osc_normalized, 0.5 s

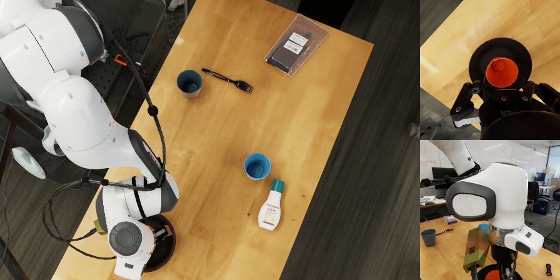R 471 -321 71, 0 0 -100, 56 83 0, 88. Camera 648 -285 1420, -11 22 -97, 90 44 0

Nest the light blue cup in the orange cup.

[0.213, 0.366, 0.208, -0.009, -0.001, 0.169, -1.00]
